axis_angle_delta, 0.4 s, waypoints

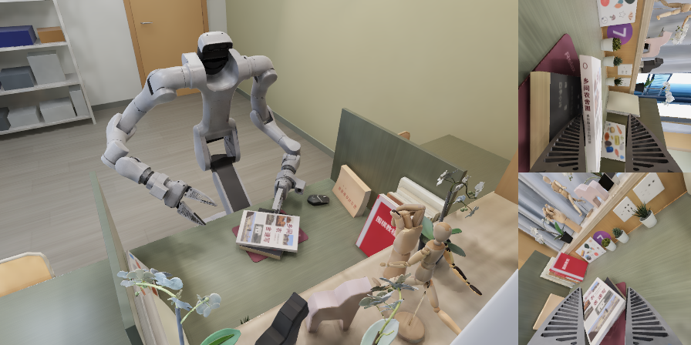R 261 -232 192, 68 61 -40, 14 -65 -75, 73. L 269 48 79, 70 -70 -17, 14 -10 99, 73. Base. Camera 1090 -470 948, -73 39 -56, 47 88 0

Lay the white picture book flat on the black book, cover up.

right position: 0.0 0.0 0.0; rotation: 0.49 -0.51 0.71 0.1; gripper: 7.5
left position: -2.1 2.3 0.4; rotation: -0.89 -0.37 0.27 0.4; gripper: 7.5
base: 0.0 0.0 0.0
